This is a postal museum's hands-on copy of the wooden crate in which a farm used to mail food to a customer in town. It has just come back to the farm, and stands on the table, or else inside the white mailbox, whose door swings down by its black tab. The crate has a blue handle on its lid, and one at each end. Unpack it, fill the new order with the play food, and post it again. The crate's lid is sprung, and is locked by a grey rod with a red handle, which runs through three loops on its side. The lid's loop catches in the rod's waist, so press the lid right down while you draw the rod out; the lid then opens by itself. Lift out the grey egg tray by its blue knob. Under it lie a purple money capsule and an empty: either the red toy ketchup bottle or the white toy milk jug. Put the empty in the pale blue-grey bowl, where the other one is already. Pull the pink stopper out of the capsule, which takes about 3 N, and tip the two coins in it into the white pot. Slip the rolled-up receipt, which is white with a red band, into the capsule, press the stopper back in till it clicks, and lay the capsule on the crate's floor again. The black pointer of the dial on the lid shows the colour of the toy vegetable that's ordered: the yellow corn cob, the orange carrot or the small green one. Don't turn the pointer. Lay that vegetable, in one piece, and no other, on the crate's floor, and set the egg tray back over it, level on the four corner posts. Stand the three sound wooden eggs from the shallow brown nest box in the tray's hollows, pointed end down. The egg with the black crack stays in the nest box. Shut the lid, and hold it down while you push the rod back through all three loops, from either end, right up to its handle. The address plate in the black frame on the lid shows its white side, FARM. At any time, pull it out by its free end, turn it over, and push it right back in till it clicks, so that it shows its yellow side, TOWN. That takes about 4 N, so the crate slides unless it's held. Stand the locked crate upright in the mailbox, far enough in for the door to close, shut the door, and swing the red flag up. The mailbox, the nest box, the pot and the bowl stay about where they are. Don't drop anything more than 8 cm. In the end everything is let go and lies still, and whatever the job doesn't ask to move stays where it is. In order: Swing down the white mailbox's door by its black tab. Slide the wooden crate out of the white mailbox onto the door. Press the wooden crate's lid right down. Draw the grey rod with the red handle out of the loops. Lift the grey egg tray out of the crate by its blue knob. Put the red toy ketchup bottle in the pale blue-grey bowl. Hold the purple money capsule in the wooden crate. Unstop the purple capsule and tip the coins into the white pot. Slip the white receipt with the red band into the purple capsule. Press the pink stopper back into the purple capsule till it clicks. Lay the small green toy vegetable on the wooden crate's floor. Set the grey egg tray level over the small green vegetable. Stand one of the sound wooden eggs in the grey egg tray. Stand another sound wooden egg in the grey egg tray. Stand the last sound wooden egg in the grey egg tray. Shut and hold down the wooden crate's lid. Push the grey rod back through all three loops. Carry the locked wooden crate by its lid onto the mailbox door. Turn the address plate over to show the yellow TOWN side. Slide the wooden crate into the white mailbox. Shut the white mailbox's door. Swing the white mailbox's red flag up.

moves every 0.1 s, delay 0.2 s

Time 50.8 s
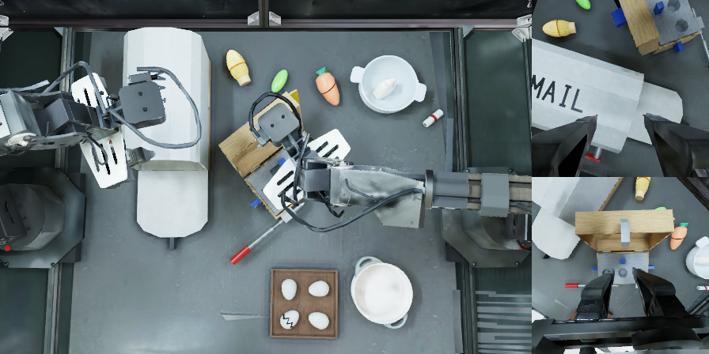C583 R511678280474592529578502563032 L455656285535593511469501595045

R499507507 L501498501
R499508507 L501498502
R499508506 L501498502
R499507506 L501498501
R499507506 L501498501
R499507506 L501498502
R500505505 L501498501
R499502503 L501498501
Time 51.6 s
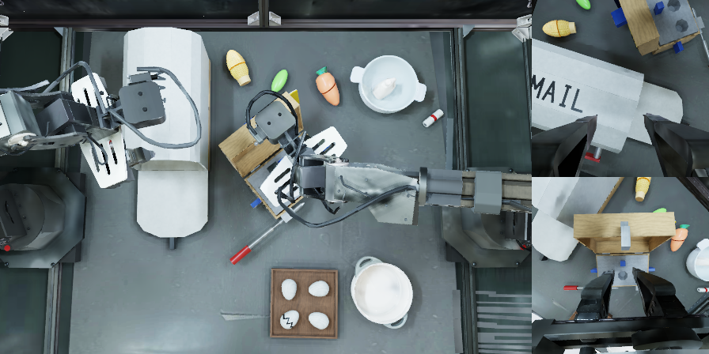C583 R511680281474592529578502563032 L455656285535593511469501595045

R500502502 L501498502
R500501501 L501498501
L501498501
L501498501
L501498501
L501498502
L501498502
L501498501
L501498501
L501498502
L501498502
L501498501
L501498501
L501498502
L501498502
L501498501
R500508500 L501498501
R499514500 L501498501
R501520500 L501498501
R503523499 L501498502
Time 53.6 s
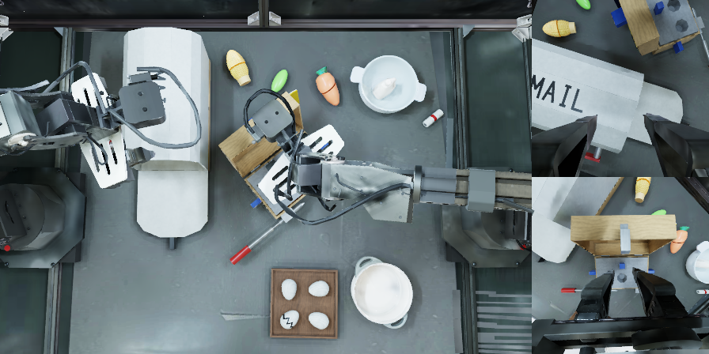C583 R509682282474592530577501564032 L455656285535593511469501595045

R504523499 L501498502
R504522499 L501498501
R504516499 L501498501
R504514499 L501498501
R504513499 L501498502
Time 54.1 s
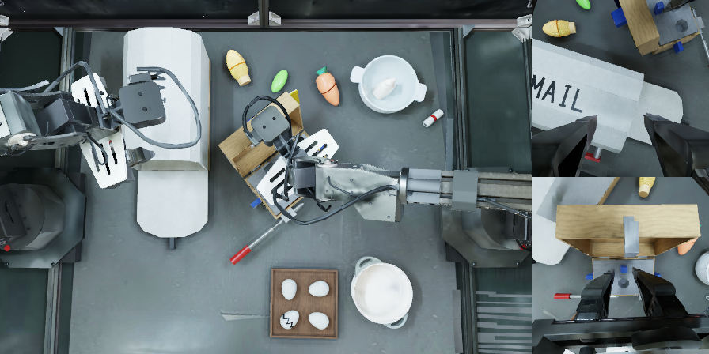C583 R509689282474592530577501564032 L455656285535593511469501595045

R504513499 L501498502
R505513499 L501498501
R504510499 L501498501
R504510499 L501498501
R504510499 L501498501
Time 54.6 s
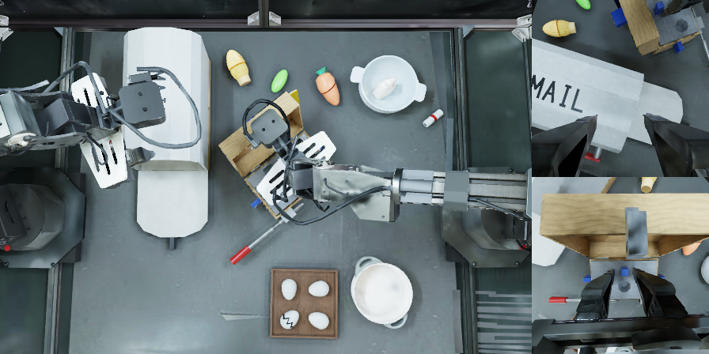C583 R509693282474592530577501564032 L455656285535593511469501595045

R505509498 L501498501
R505506498 L501499501
R504504499 L501498501
R504504499
R504503499
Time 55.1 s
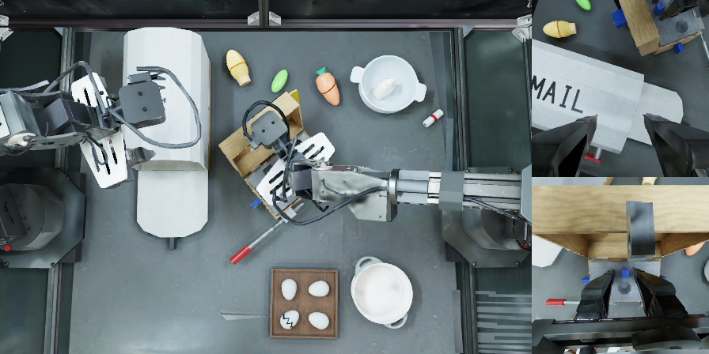C583 R509695282474592530577501564032 L455656285535593511469501595045

R504503499
R504503499
R504503499
R504503499
R502501499
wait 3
R501500499500500500468
R500500499500500500468
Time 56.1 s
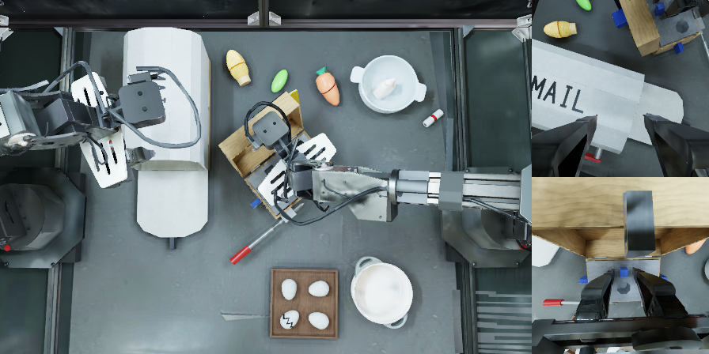C583 R510696282475592530577501563032 L455656285535593511469500595045

R501500499500500500482
R500500500500500500487
R500500500500500500487
R500500499500500500487
R500489499
R500479499
R498468500
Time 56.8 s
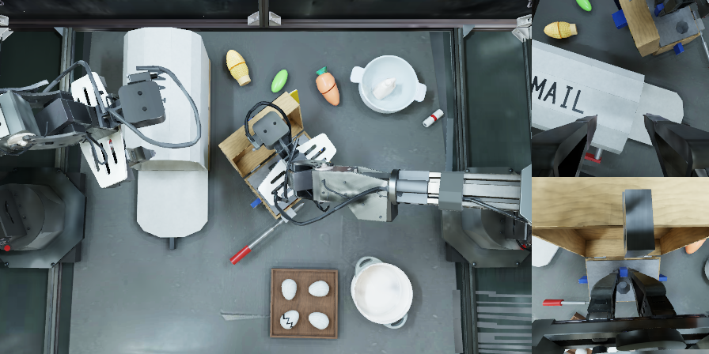C583 R510696282475592530578500563014 L455655285535593511469500595045

R495461500
R495460500
R495459500
R500462497
R504464496
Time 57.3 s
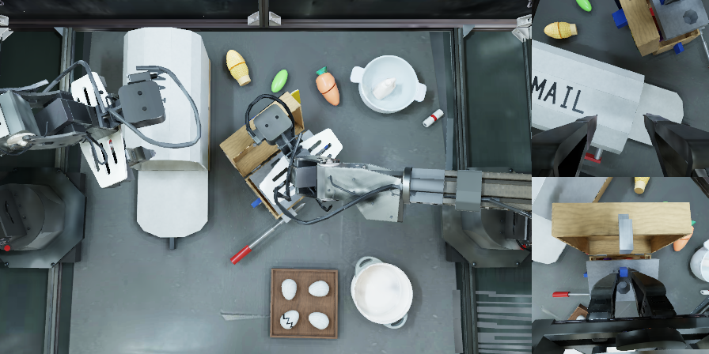C583 R511686282477593530578499563014 L455655285535593511469500595045

R516471490
R525477485
R521486486
R524493485
R530496484
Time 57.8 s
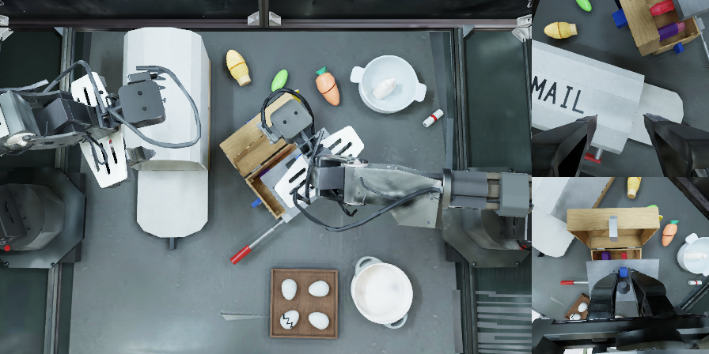C583 R518675280476592530578500562014 L455655285535593511469500595045

R531496483
R532502482
R534508483
R534511483
R528520485
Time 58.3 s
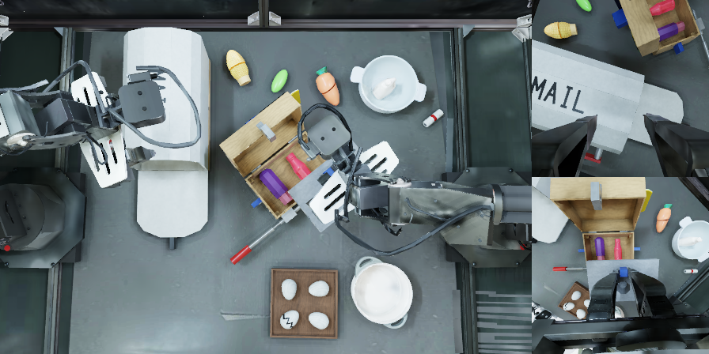C583 R532675273476592530579501562014 L455655285535593511469500595045

R523529488
R521536489
R512524492
R509525494
R509530494
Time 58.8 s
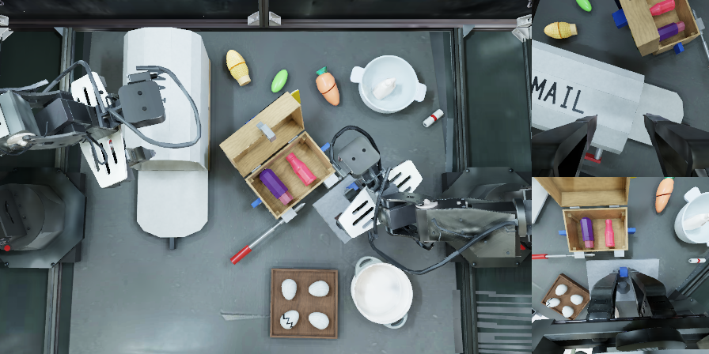C583 R543686268475592530578501562014 L455655285535593511469500595045

R509531494
R507529495
R505526497
R504524497
R503517497
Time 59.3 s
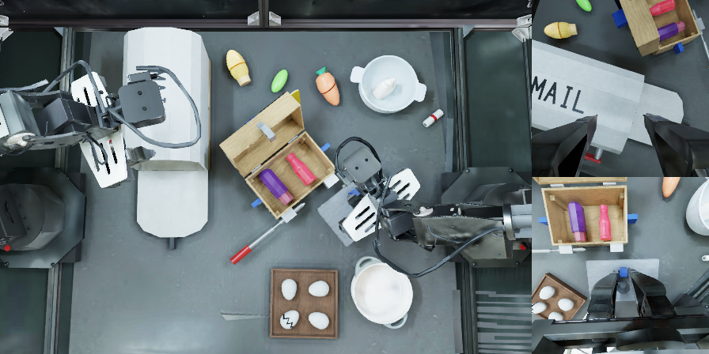C583 R545696267474592530579502562014 L455655285535593511469500595045

R503515497
R502513498
R502513498
R502512498
R502510498
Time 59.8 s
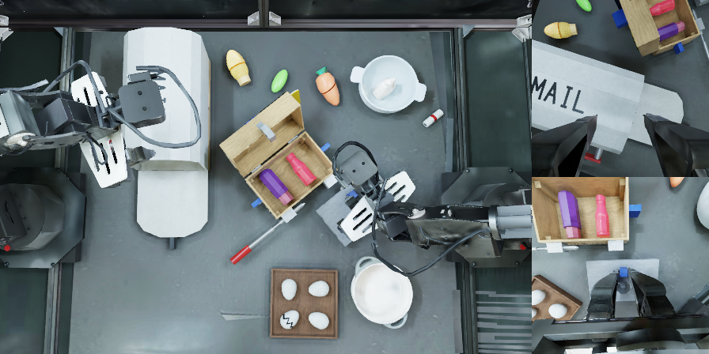C583 R545702267474592530578502562014 L455655285535593511469500595045

R502511498
R502511498
R503509498
R502506498
R503505498
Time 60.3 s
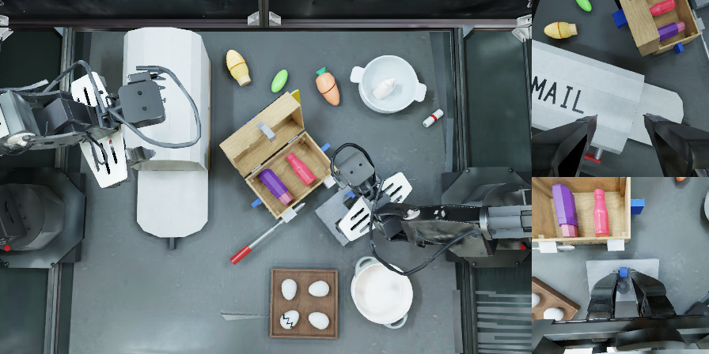C583 R545705267474592530578502562014 L455655285535593511469500595045

R503504498
R503504498
R502504498
R502504498
R502502498
R502502498
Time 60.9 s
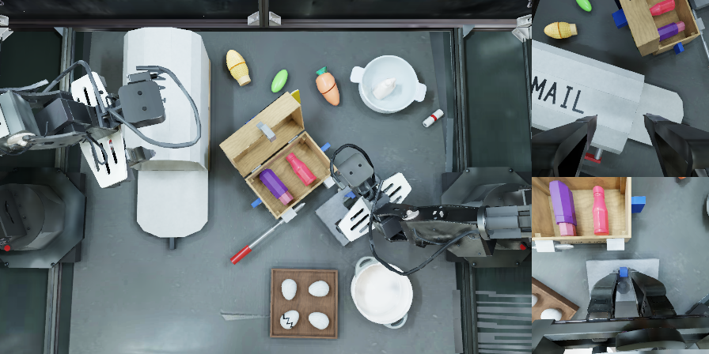C583 R545706266475592530578502563014 L455655285535593511469500595045

R502502499
R502502499
R501501499
R501501499
R501501499
R501501499
R501501499
R501501499
R501501499
R501501499500499500519
R501501500500500500519
R500501500500500500515
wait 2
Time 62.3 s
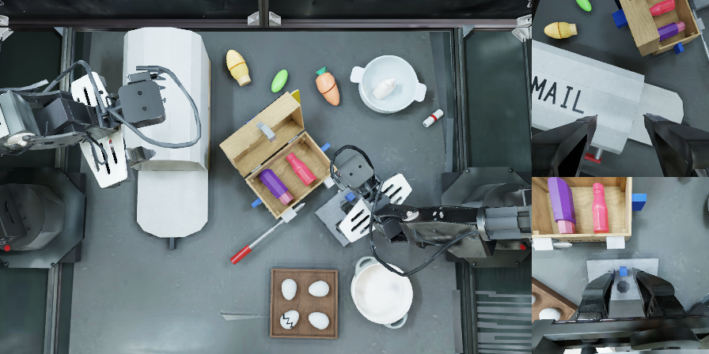C583 R546706266475592529578501563031 L455655285535593511469500595045

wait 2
R500489500
R500478500
R496467500499496498500
R490460499497493497500
R486465500495490495500
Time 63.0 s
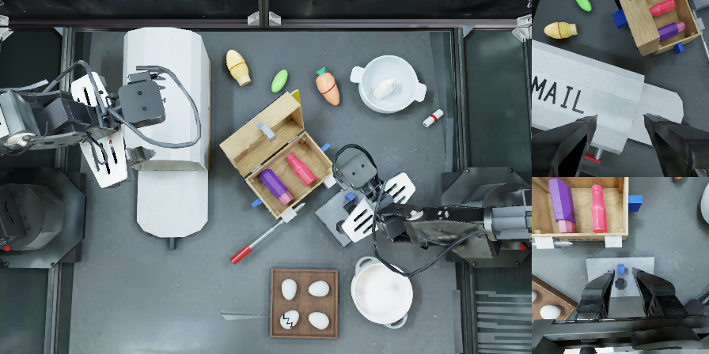C583 R547701266476593529576499565032 L455655285535593511469500595045

R485471502494488493500
R484477502493486492500
R484481502493486492500
R484484502493486492505
R483484502493486492505
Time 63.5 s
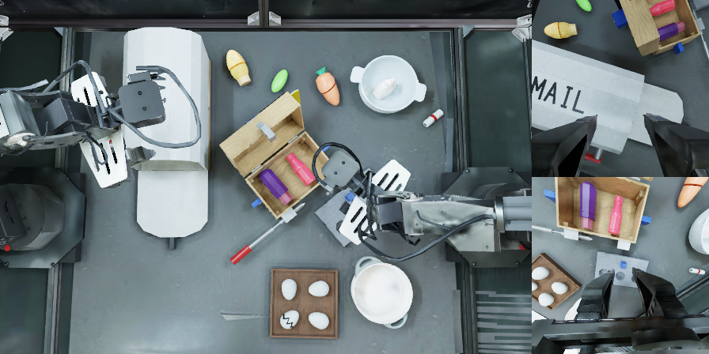C583 R542691266484597518558495581032 L455655285535593511469500595045

R485485503493488493500
R486486503494489494500
R489489502496493496500
R491491502497496498500
R493492502499475499500
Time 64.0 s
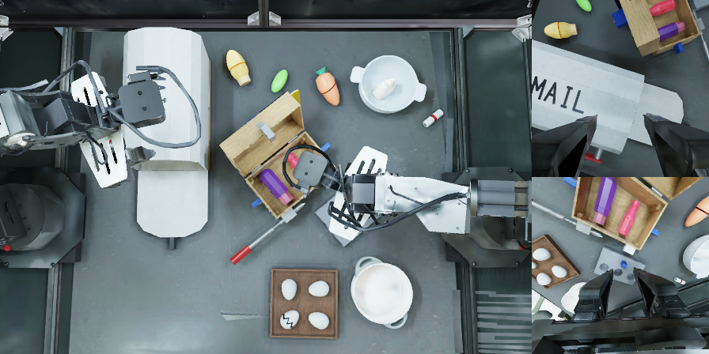C583 R538687266494600507540495592036 L455655285535593511469500595045

R494493503500453499500
R495495502501441498500
R494495501501439499500
R494495501501439499500
R494495500501438499500
